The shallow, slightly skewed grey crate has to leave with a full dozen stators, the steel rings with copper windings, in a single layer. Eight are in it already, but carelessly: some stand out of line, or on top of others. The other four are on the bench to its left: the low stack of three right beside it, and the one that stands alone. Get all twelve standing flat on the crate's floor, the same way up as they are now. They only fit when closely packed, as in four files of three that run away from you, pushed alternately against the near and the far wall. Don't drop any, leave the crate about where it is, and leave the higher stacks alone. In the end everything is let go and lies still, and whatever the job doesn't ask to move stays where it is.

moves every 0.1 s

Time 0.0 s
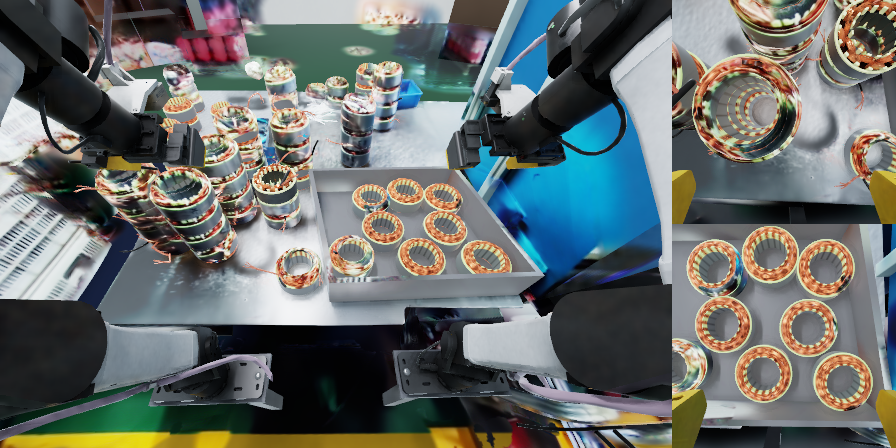C550 R569562342496589545600501506094 L434560337498588547600499505094

R500510503497500500500
R500520506495501500500
R500540512490501499487
R499553517486502499487
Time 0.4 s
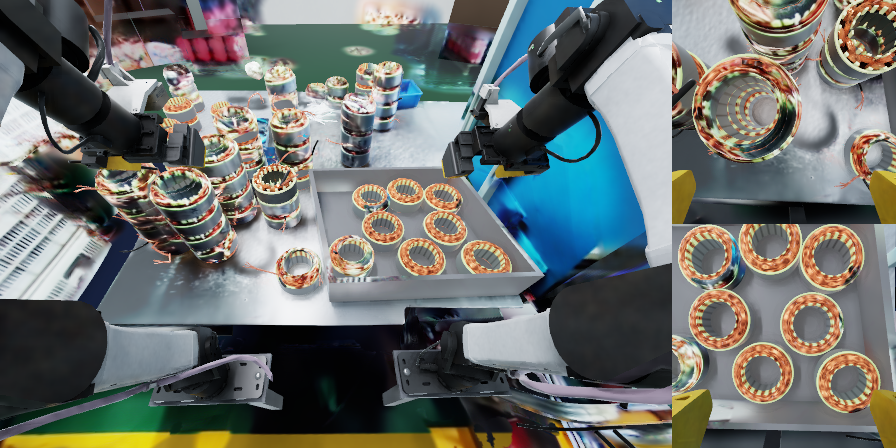C550 R569571345495592538600502507084 L434560337498588547600499505094

R498566520482503498482
R499573522480504498488
R500573521480504498485
R500570519481505498490
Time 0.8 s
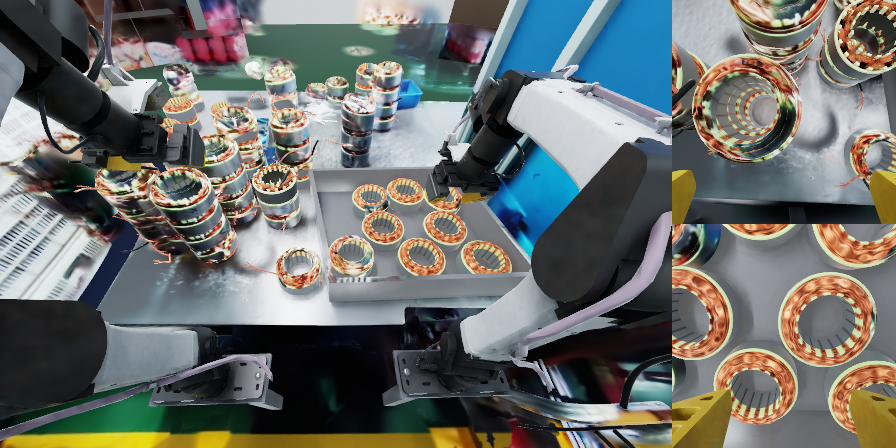C550 R568596352496599515600503506062 L434560337498588547600499505094

R500559516484504497488
R500549514487504497493
R500534511491503498494
R500523509494503498500
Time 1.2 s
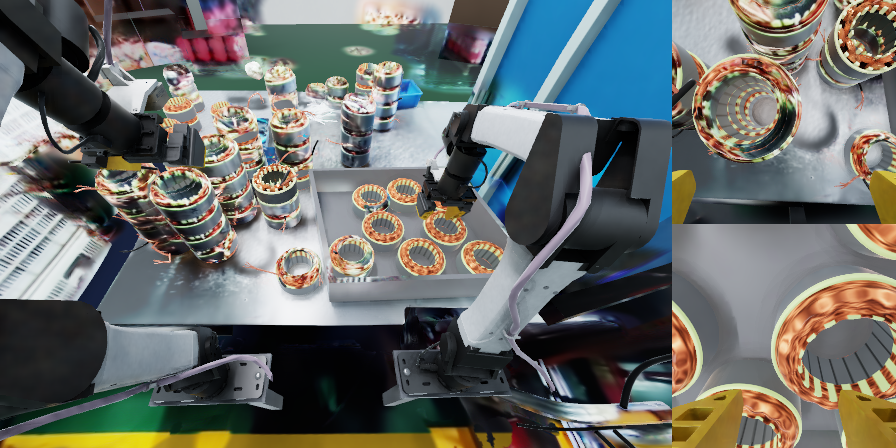C550 R568613355497600498600503503051 L434560337498588547600499505094

R500510508499502498500
R500502509502502498500
R500498508502502498500
R500498506502502498500
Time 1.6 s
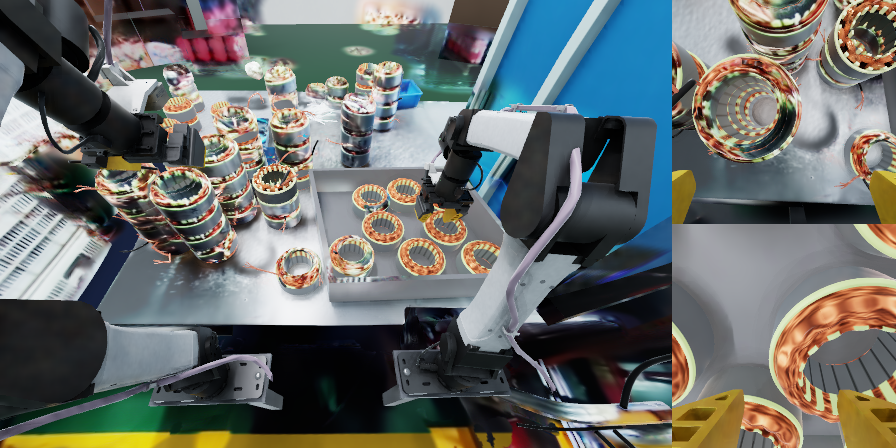C550 R568615355498600496600502503051 L434560337498588547600499505094

R500498507502501498500
R500498507
R500498506
R500497506
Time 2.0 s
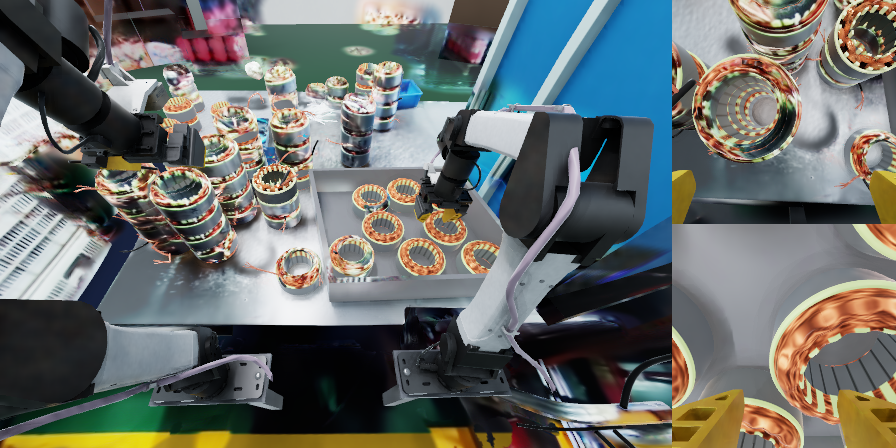C550 R568615355499600496600501502051 L434560337498588547600499505094

R501497505
R500497504
R500498503
R500499501
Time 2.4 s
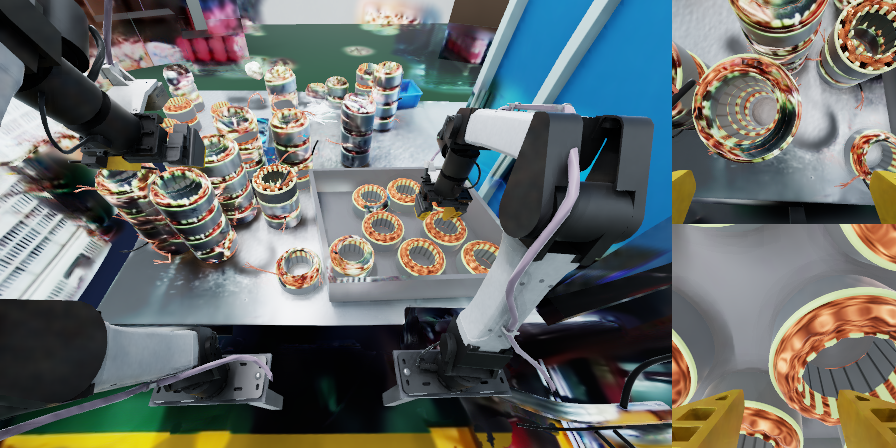C550 R568614357499600498600501502051 L434560337498588547600499505094

hold
hold
hold
R501509498
R502518497
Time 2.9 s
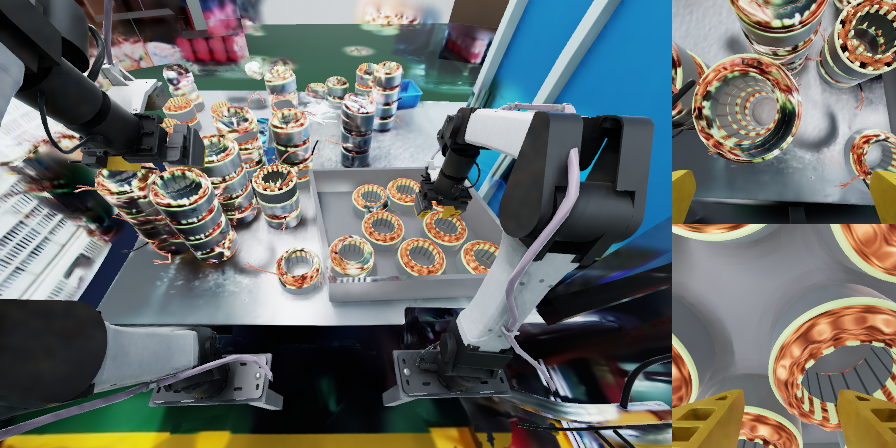C550 R568615359500600501600500502051 L434560337498588547600499505094

R502531493
R501542486495500501500
R501539485494500501500
R501532484493500501500
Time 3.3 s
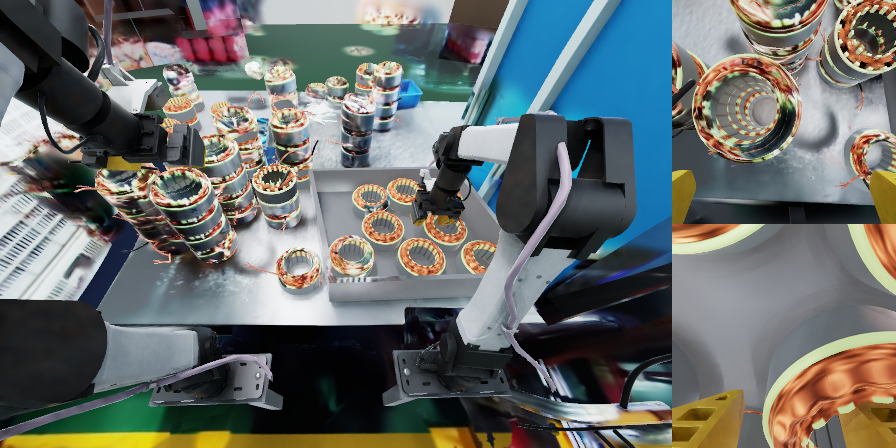C550 R568623359500600502600500502050 L434560337498588547600499505094

R501519486495500501500
R501512487496500501500
R501509488496500501500
R501508488496500501500
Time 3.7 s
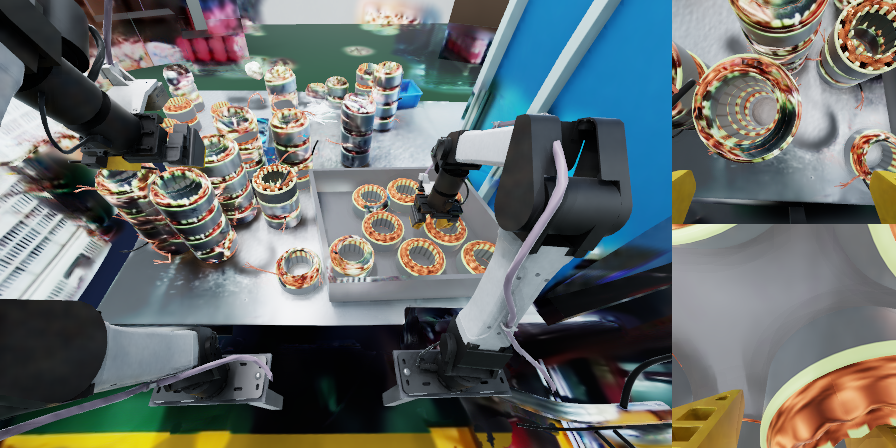C550 R568626359500600501600500502050 L434560337498588547600499505094

R501508488496500501500
R501508488496500501500
R500506491
R500503495
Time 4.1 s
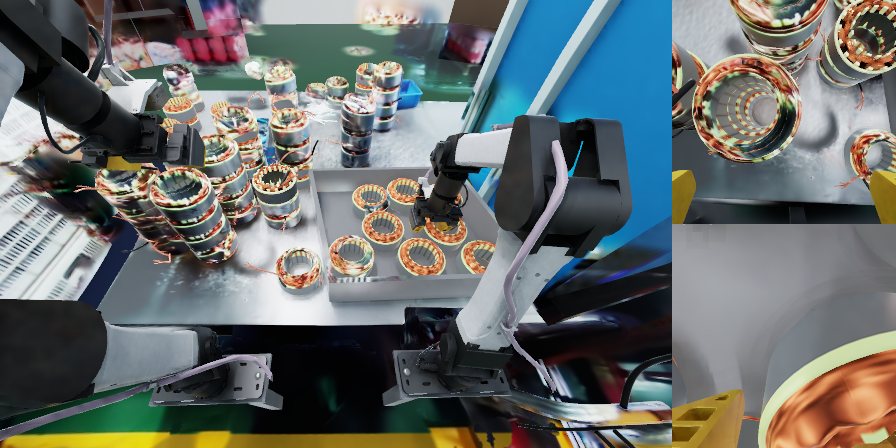C550 R568628356499600498600501502050 L434560337498588547600499505094

R500502497
R500501498
R501501498
hold
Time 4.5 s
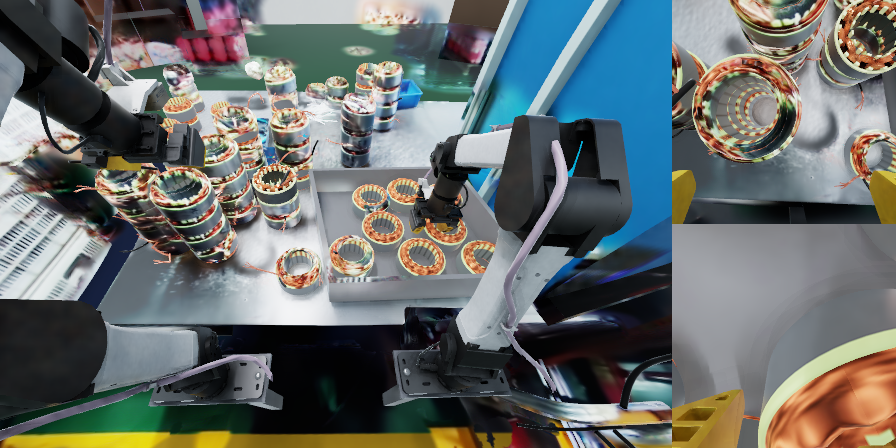C550 R568628356499600498600501502050 L434560337498588547600499505094

hold
hold
hold
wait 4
R500500500500500500460
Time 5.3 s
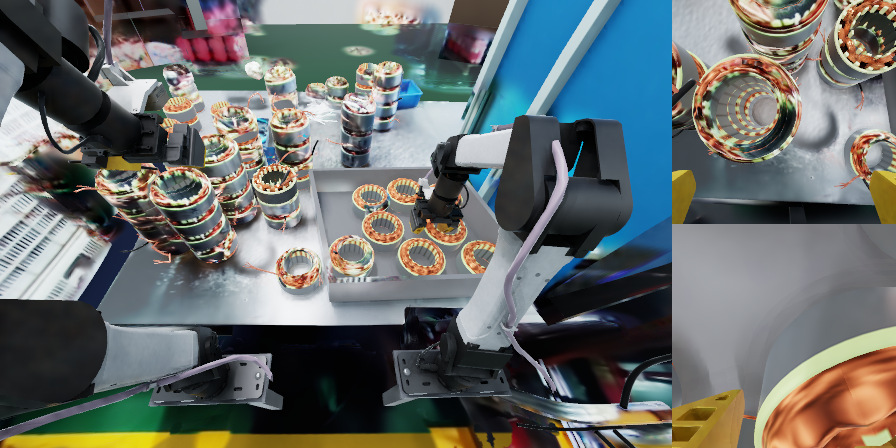C550 R568628356500600498600500502039 L434560337498588547600499505094

R500500500500500500460
R500500500500500499472
R499500500500500499475
R499500500500500499475
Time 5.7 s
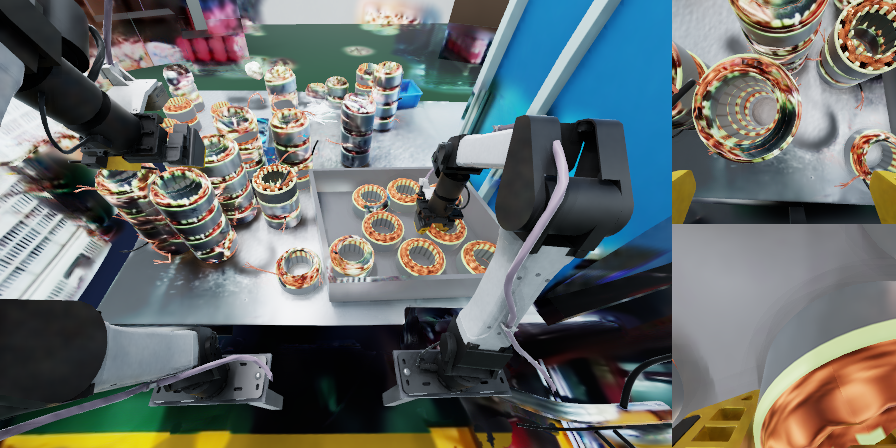C550 R568628356498600498600502502026 L434560337498588547600499505094

R500500500500500499475
R500489500
R501479500
R502472502
R502466506503500498490
R503468514507500498490
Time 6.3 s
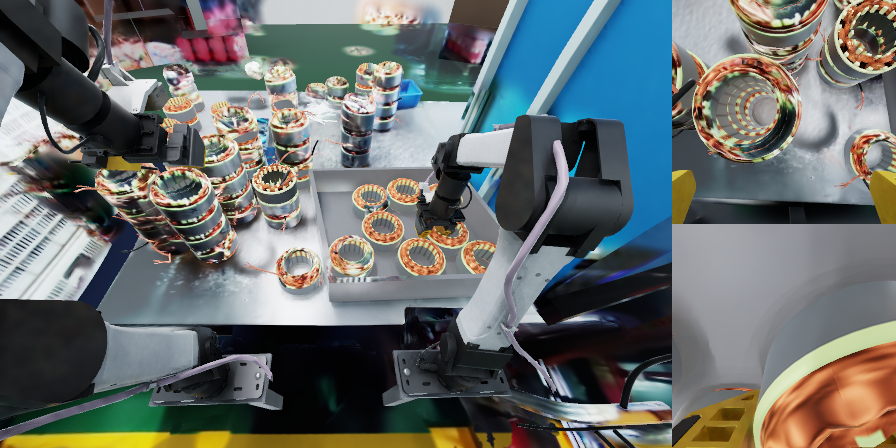C550 R568627350497599489600503502026 L434560337498588547600499505094

R504469521510500497490
R504470525512500497490
R505470525512500497490
R505470525512500497490
R505470525512500497490
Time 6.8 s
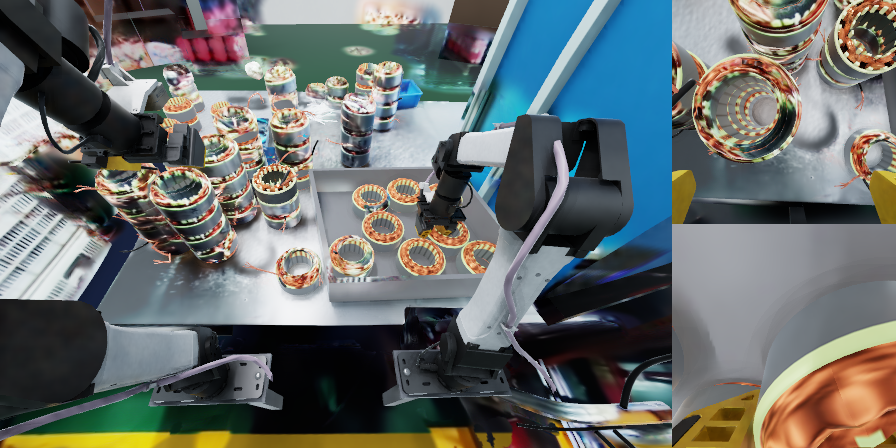C550 R568626351497599489600503502026 L434560337498588547600499505094

R504473523511500497490
R504477517509500497490
R503482510507500498490
R502486505505500498490
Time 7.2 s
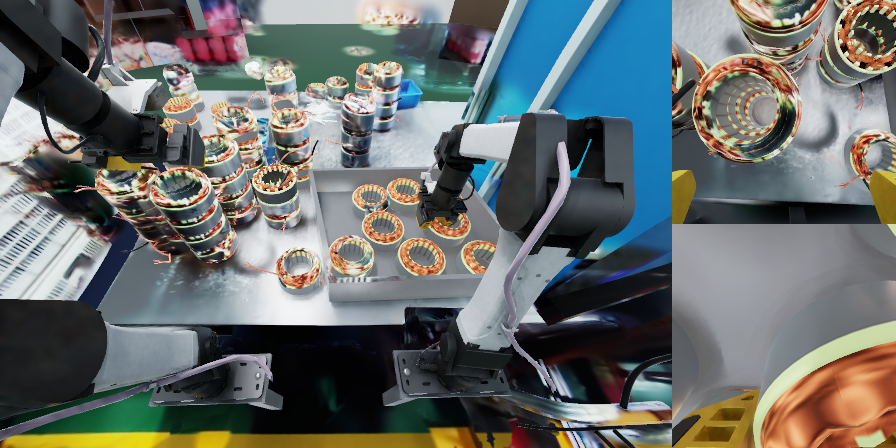C550 R568623355498600495600503502026 L434560337498588547600499505094

R502489503504500498490
R502492503503500499490
R501496503
R500499502
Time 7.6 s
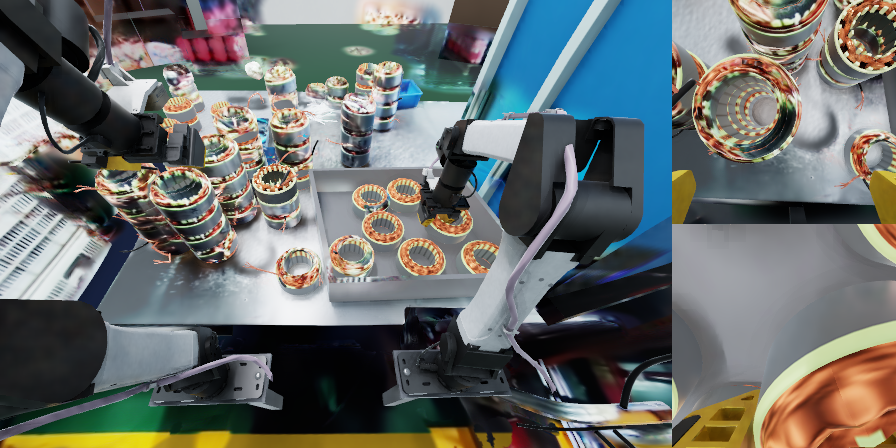C550 R569620356499600498600501502026 L434560337498588547600499505094

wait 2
R509503502
R519505503500501500490
R529509505
R538512506499501500490
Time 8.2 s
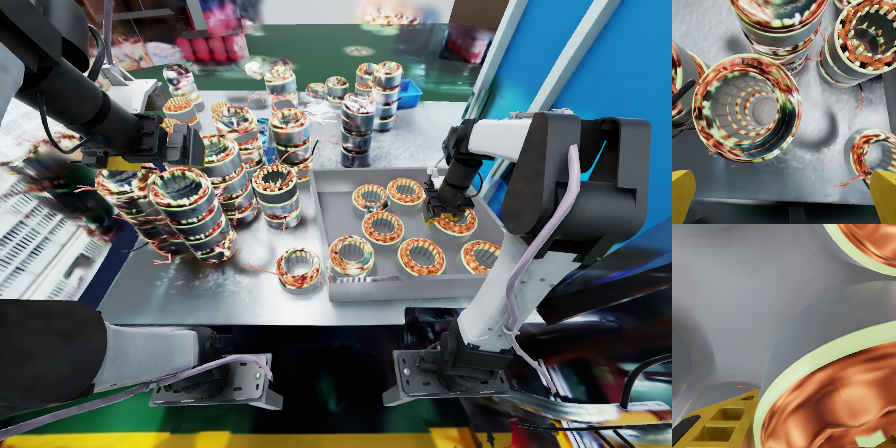C550 R571620356499600499600501501026 L434560337498588547600499505094

R539519505
R535528504497499500490
R523538501496498501490
R513542499495497502490
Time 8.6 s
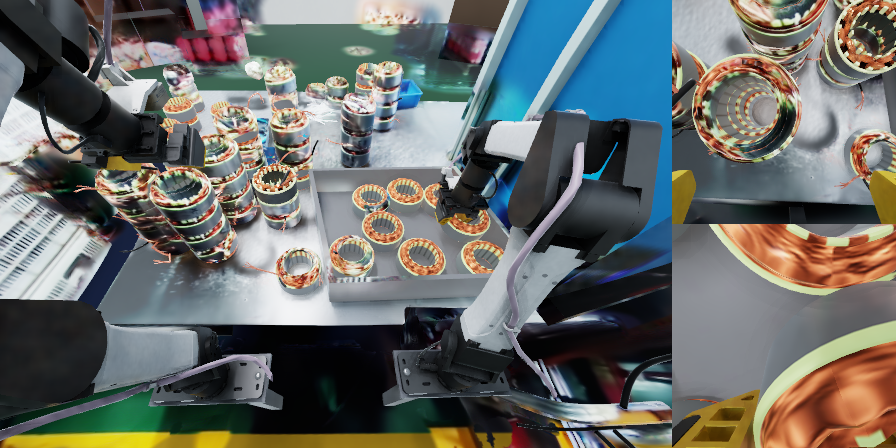C550 R581622359498600501600502498026 L434560337498588547600499505094

R512543498496498500490
R512544496496498500490
R513538493495498499490
R513531492494498499490
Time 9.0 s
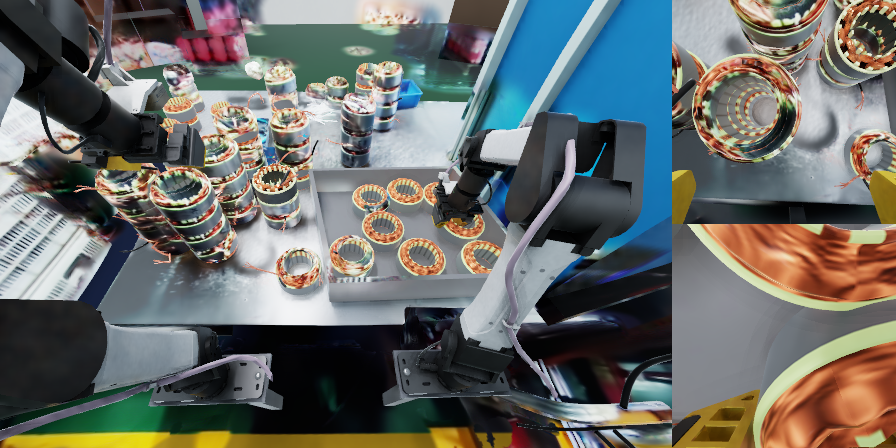C550 R580627360497600502600503499026 L434560337498588547600499505094

R513527491494499498490
R513525491495499498490
R513525491495499498490
R513525491495499498490
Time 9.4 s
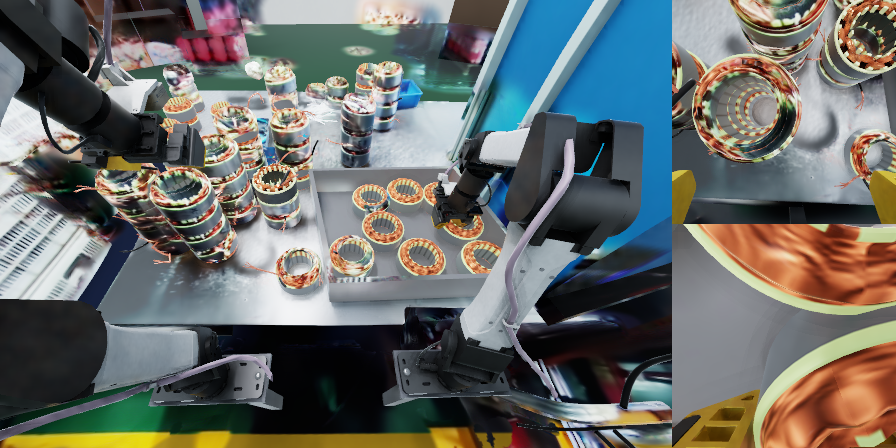C550 R580628360496600502600504500026 L434560337498588547600499505094

R512522491494500498490
R512522491494500498490
R506511495497500499518
R500500500500500500518
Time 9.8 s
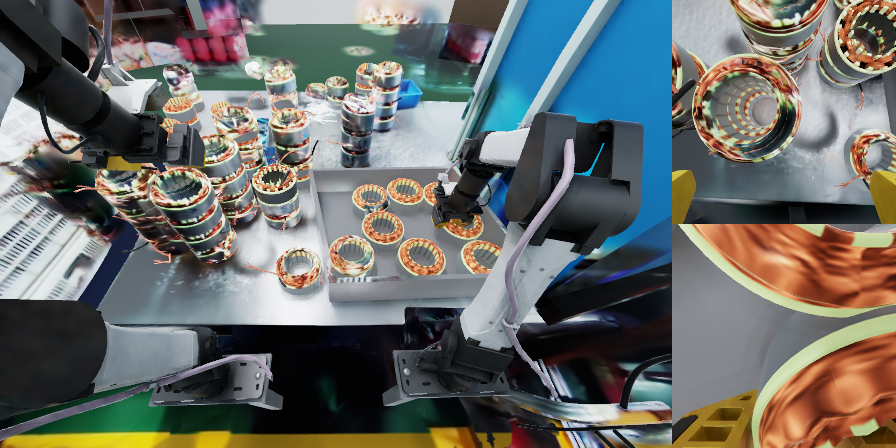C550 R582627361498600503600501500036 L434560337498588547600499505094

R500500499500500500515
R493507494497500504500
R492505491495500505500
R492498490494500505500
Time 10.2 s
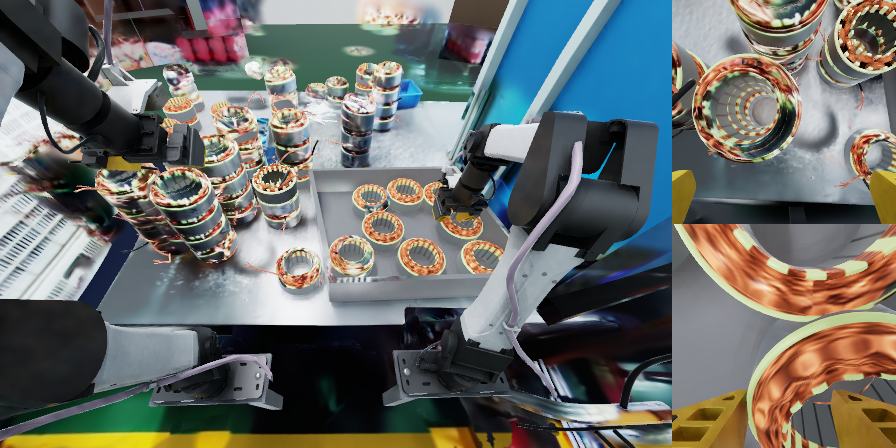C550 R583622363501600508600499500044 L434560337498588547600499505094

R489484491494500505500
R487476491494500505500
R471485492494500505500
R456500490493501507500
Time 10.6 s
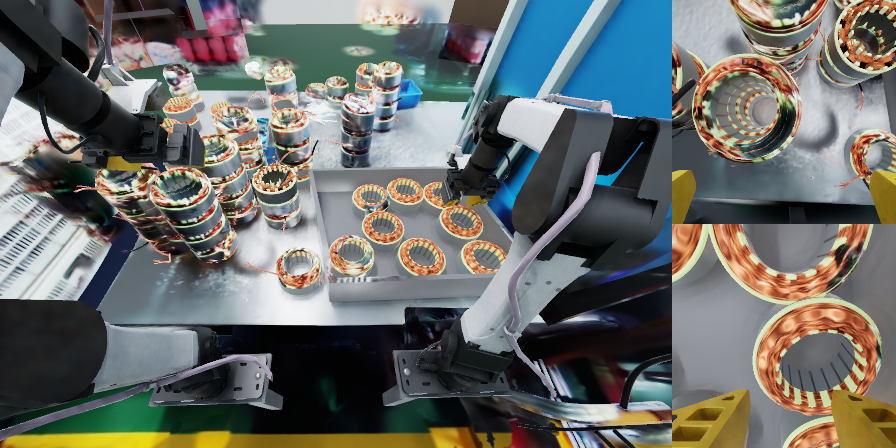C550 R582607363505599511600495500044 L434560337498588547600499505094

R432516487490501508500
R418524485488502509500
R410527482488504509500
R409529478486506508500
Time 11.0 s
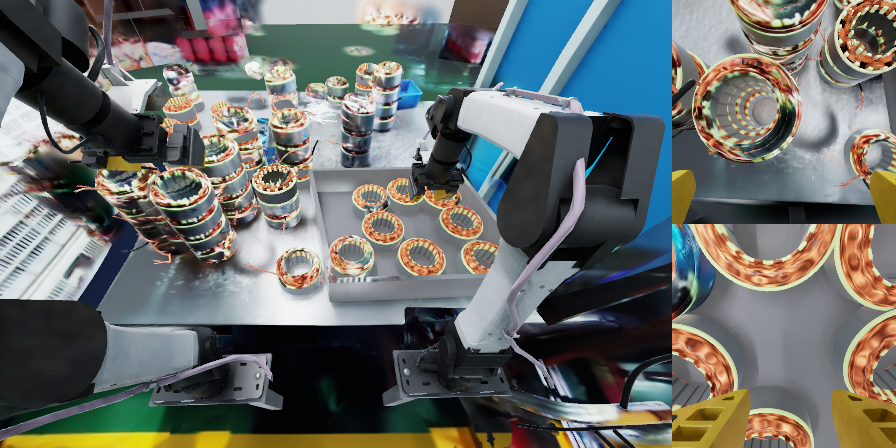C550 R562605364504599513600495505044 L434560337498588547600499505094

R415530476485507507505
R421530476485508506505
R435530481485508504500
R446535481484507503500
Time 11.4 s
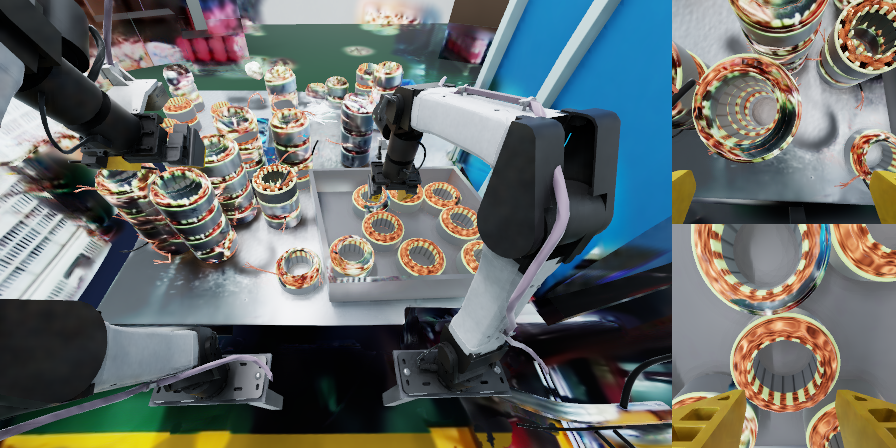C550 R535603362500599513600499503048 L434560337498588547600499505094

R463543482483507502500
R475546481483505501500
R486544482483504501500
R490541482484503501500
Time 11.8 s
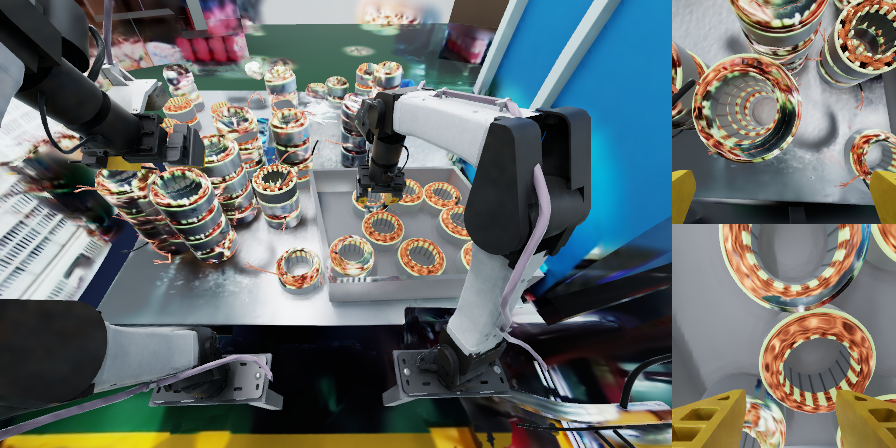C550 R530605361500599511600500499048 L434560337498588547600499505094

R491539483484502501500
R491539482484501501500
R491539483484500501500
R491539483484500501500
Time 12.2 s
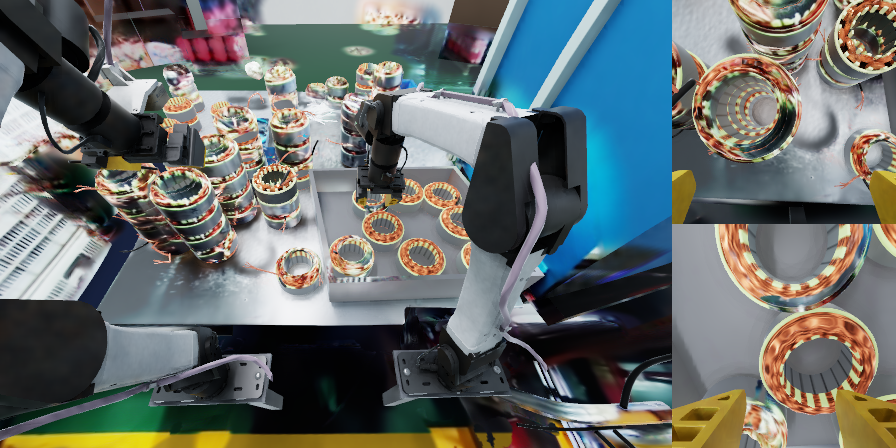C550 R529607361501600509600499498048 L434560337498588547600499505094

R491536483485500501500
R493527484488500501500
R496517487492500501500
R499508493496500501500
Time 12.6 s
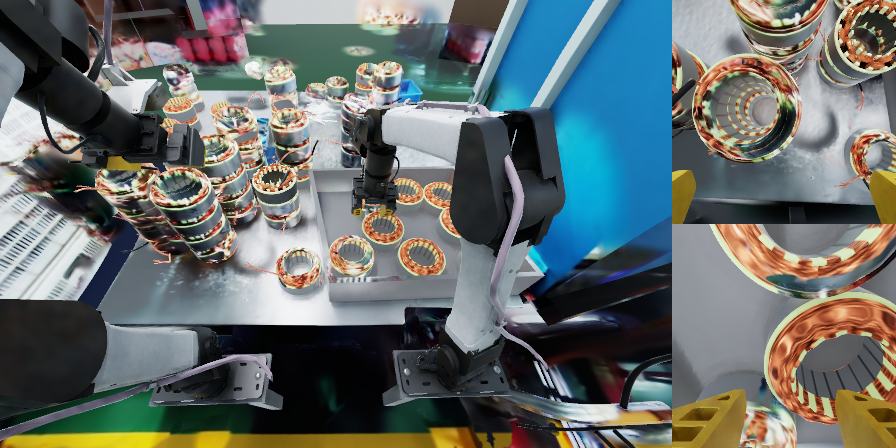C550 R527614357500600499600500498048 L434560337498588547600499505094

R500504497
R501502499
R501502499
R502502500
R502501500
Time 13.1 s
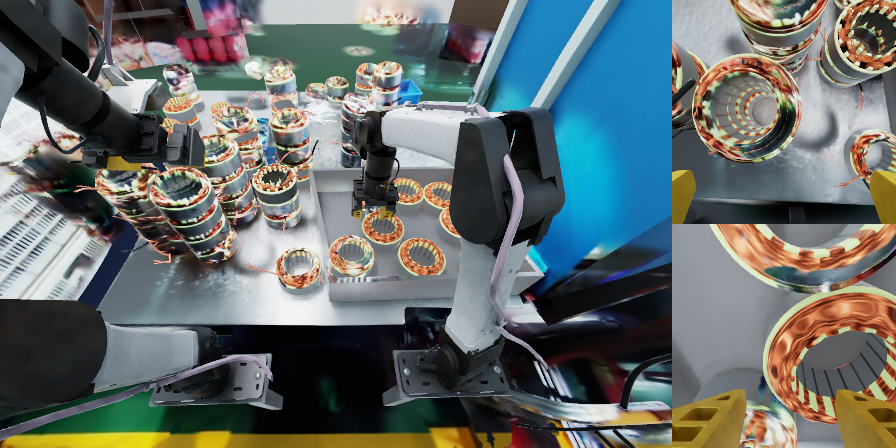C550 R527614356500600498600500498048 L434560337498588547600499505094

hold
hold
R500510499
R499519498
R498529498
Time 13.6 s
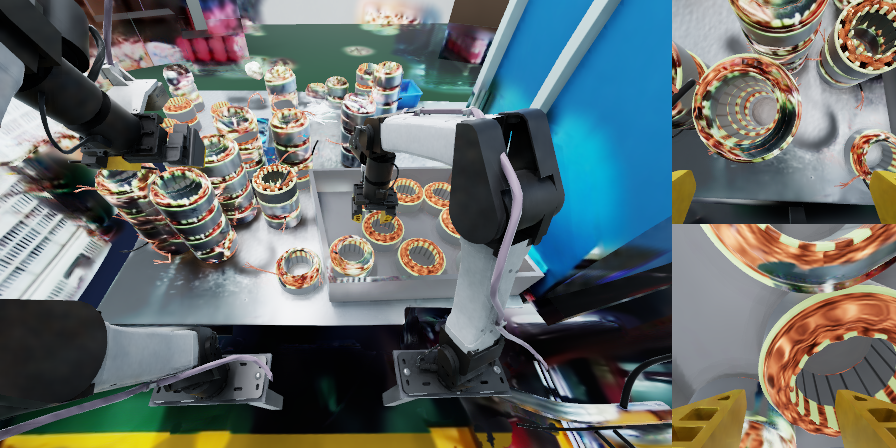C550 R528619356500600498600500498048 L434560337498588547600499505094

R498534499
R498530499
R498522498500500499500
R498510500
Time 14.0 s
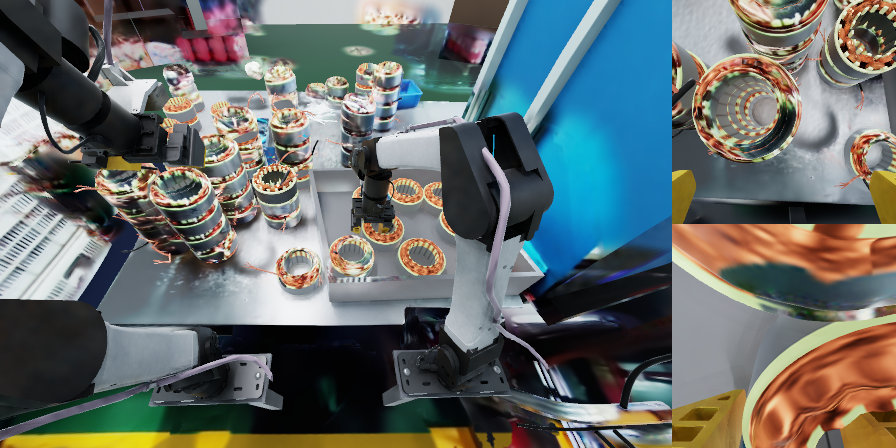C550 R528628355500600497600499498048 L434560337498588547600499505094

R497503502
R498500503
R498500503
R498500503
R498500503
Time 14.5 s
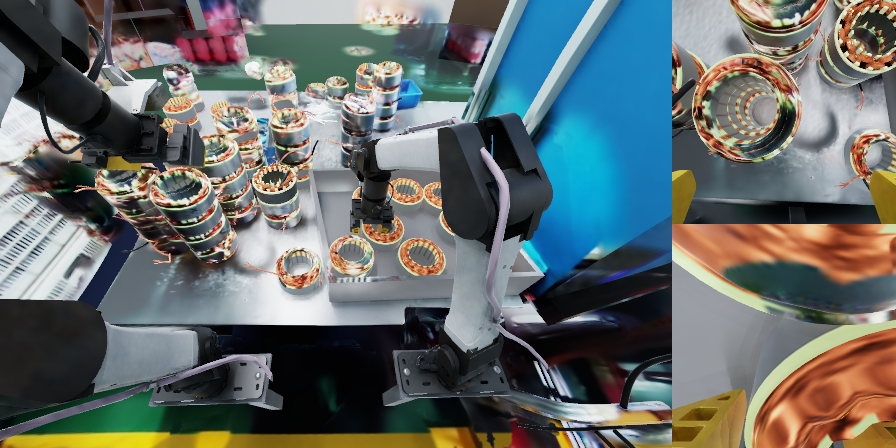C550 R527629355500600497600500498048 L434560337498588547600499505094

R499499502
hold
hold
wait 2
R500500501500500499460
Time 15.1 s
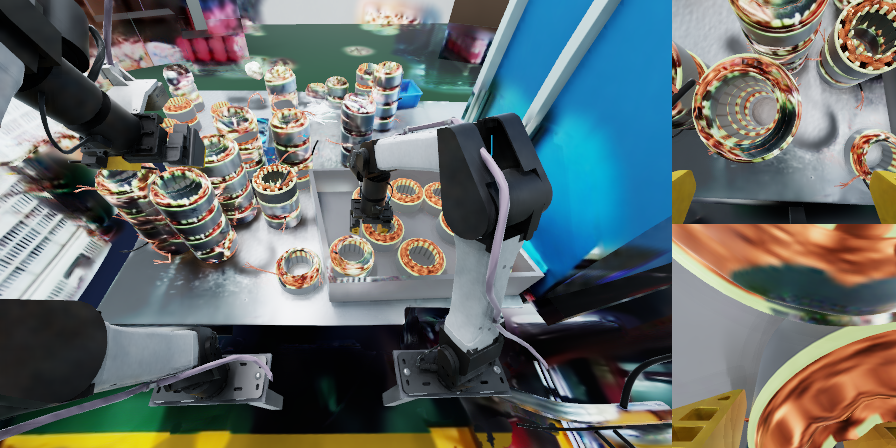C550 R527629355500600498600500498037 L434560337498588547600499505094

R500500501500500500460
R501499501500500499475
R502500501500500499476
R502499501500500499476
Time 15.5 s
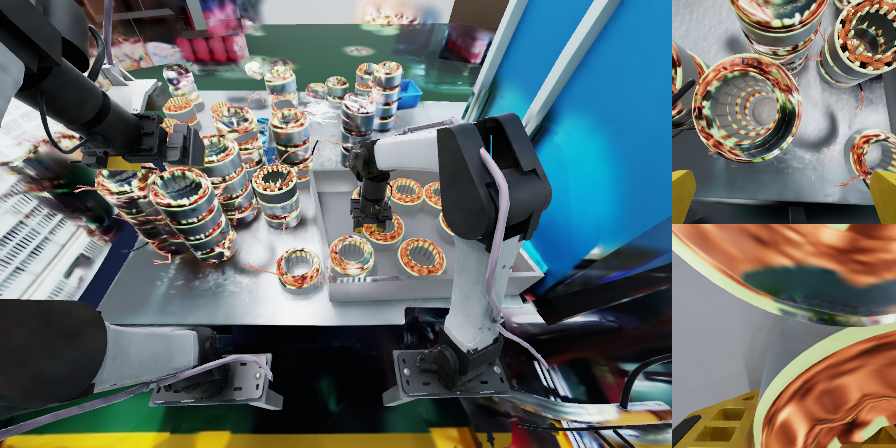C550 R526629355500600498600500498026 L434560337498588547600499505094

R502499501
R502489501
R502478501
R501472503
R500465505
R498467512506499501490
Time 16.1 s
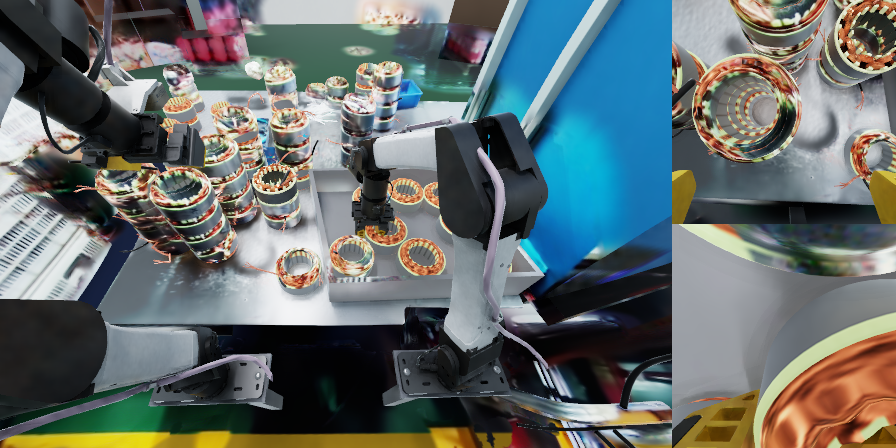C550 R528628351503599489600497498026 L434560337498588547600499505094

R496468518509499502490
R496469519511499503490
R496469518511499502490
R497469517510499502490
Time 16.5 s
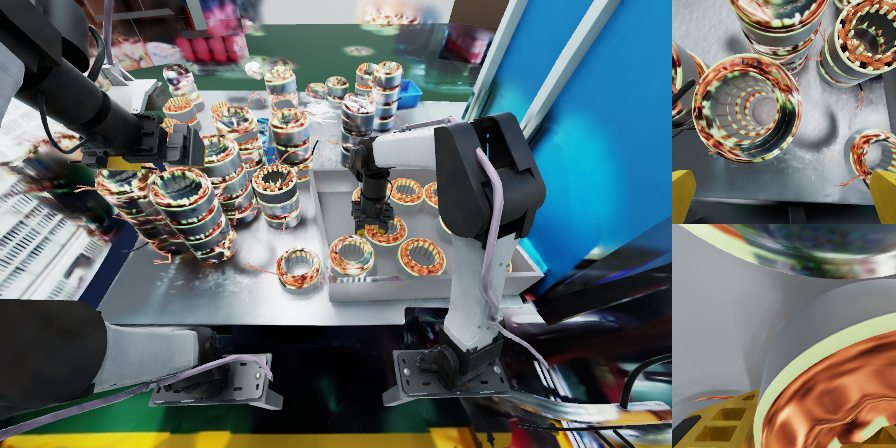C550 R528628352503599489600497498026 L434560337498588547600499505094

R497469517510499502490
R497472516510499502490
R498476512509499502490
R500481507507500501490
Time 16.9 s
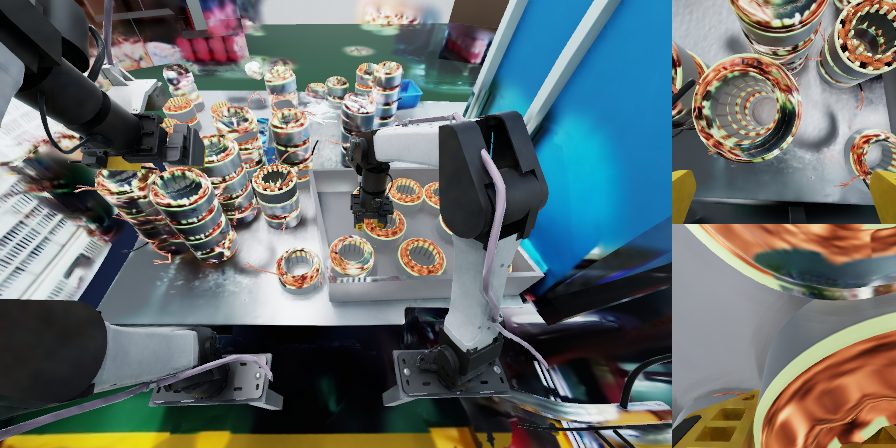C550 R527624354501600494600499498026 L434560337498588547600499505094

R501484506506500501490
R501490504504500500490
R500496502
R500500501
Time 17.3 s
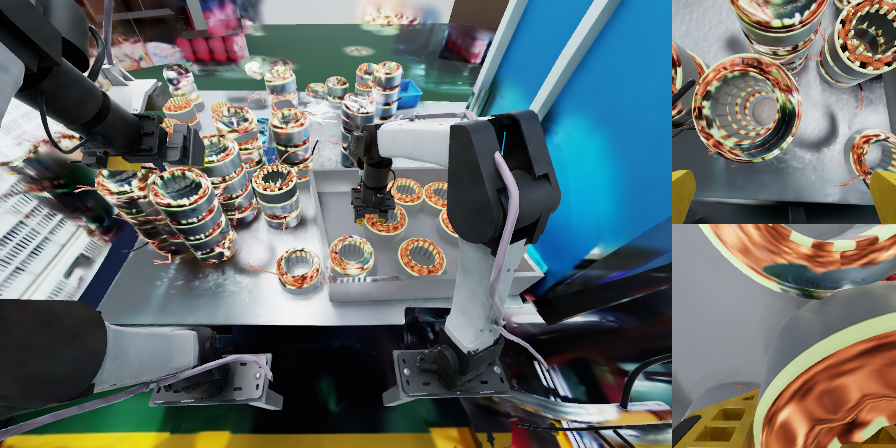C550 R527620356501600498600499498026 L434560337498588547600499505094

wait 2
R510501503
R519502506
R534503510
R549504514
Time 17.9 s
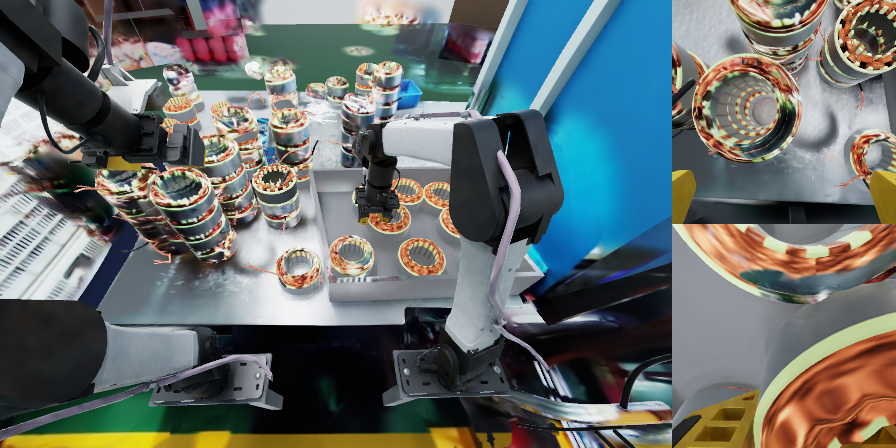C550 R531620357500600497600500498026 L434560337498589547600499505094

R557506516
R556508514
R546511512
R538515510499497500490
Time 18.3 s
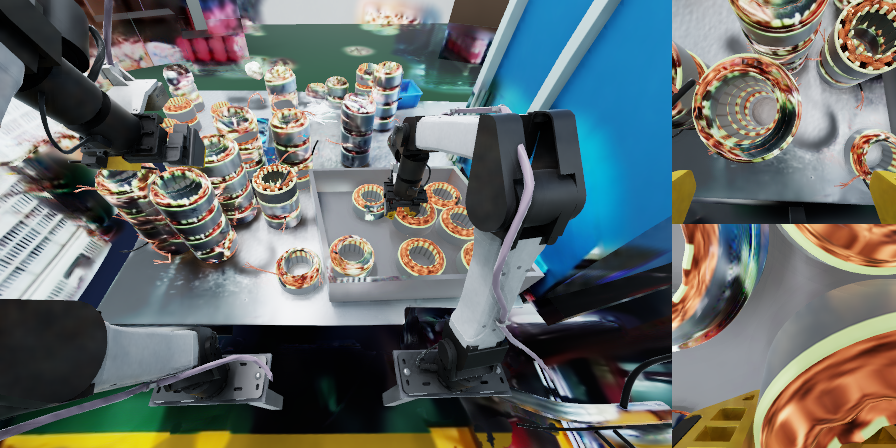C550 R548620362501600499600499496026 L434560337498589547600499505094

R530520512498497501490
R525525515498497501490
R516534513497498501490
R510540511497498501490
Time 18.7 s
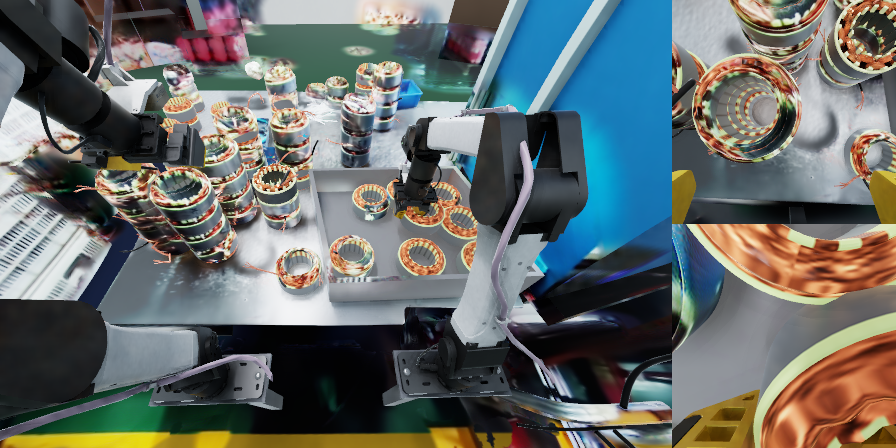C550 R554623364499600498600500497026 L434560337498589547600499505094

R510540510
R510539509
R510534508
R509531508
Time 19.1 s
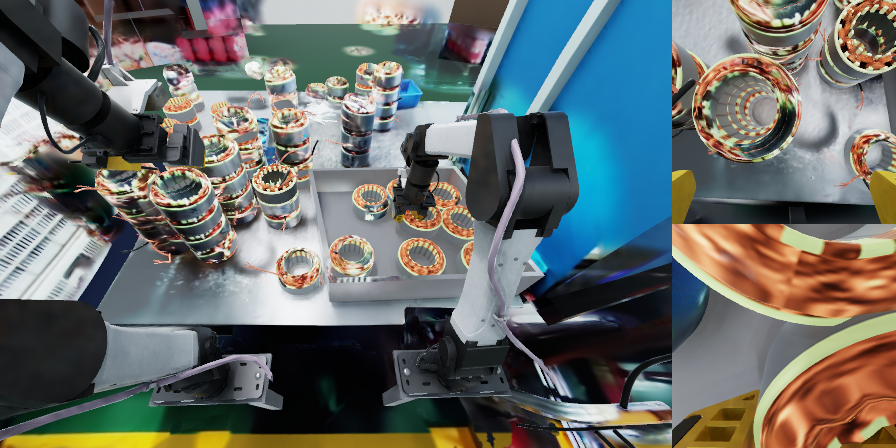C550 R554627365498600496600501497026 L434560337498589547600499505094

R509527508
R509526508
R510526508
R510526508
R509526508
R509526508
R505513504500499499518
R501499500500500499518
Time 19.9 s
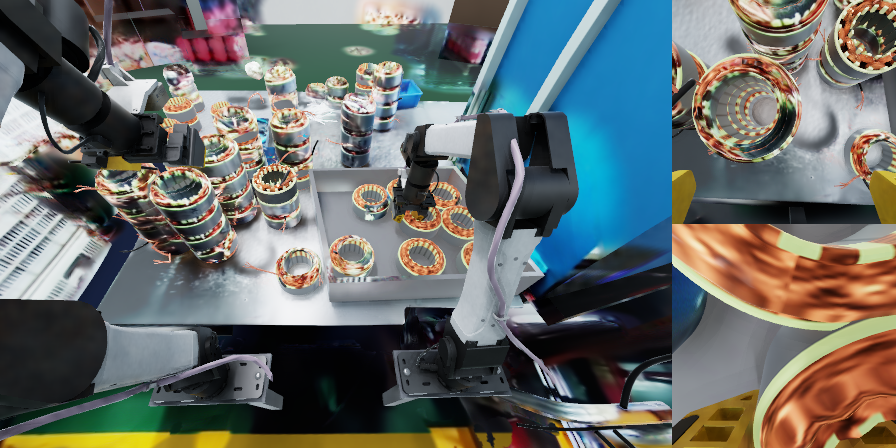C550 R555626366500600499600500497035 L434560337498589547600499505094

R501500501500500500515
R497512491495500503500
R496521484489500504500
R495521481487500504500
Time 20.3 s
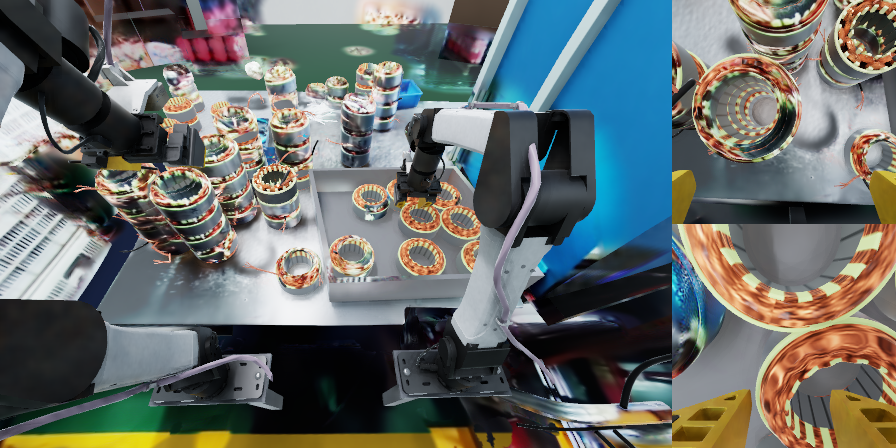C550 R556617369503600508600497497042 L434560337498589547600499505094

R494508482488500505500
R493497483490501505500
R490498475491501505500
R487506468492501505500
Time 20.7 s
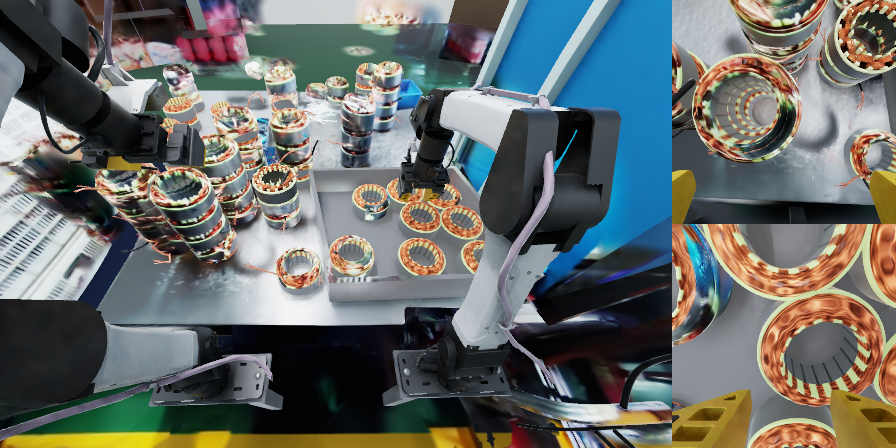C550 R557608367504600507600496497042 L434560337498589547600499505094

R482520450490501505500
R478535432486501505500
R478543425484501505506
R479543430485502504506
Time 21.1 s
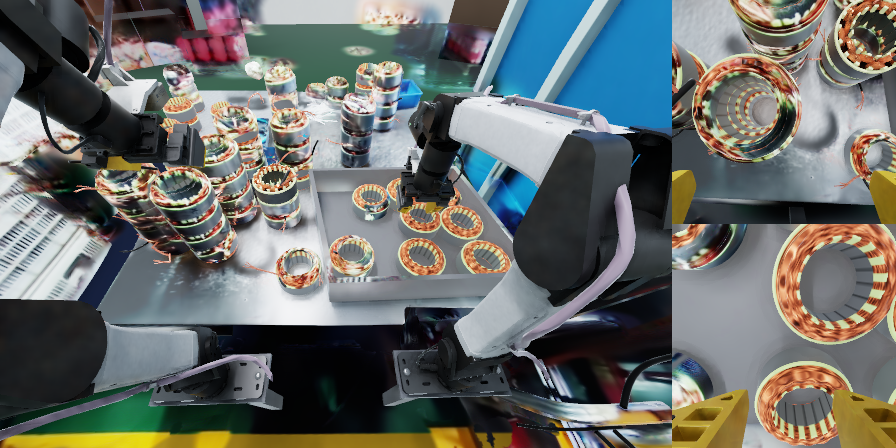C550 R552603350503599510600497499047 L434560337498589547600499505094

R482541439485503504505
R484540447485504504500
R488543461485504503500
R490547470485503503500
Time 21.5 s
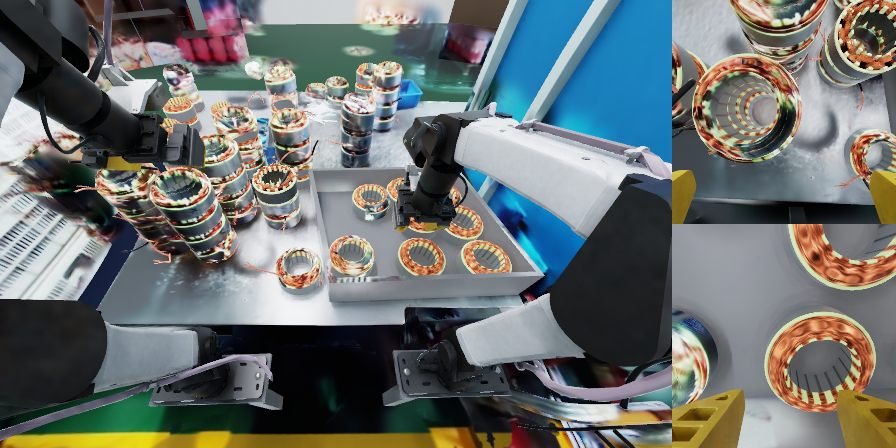C550 R549604339503599512600498499050 L434560337498589547600499505094

R493545477484503503500
R494542477484502503500
R494539479484502503500
R494538480484502503500
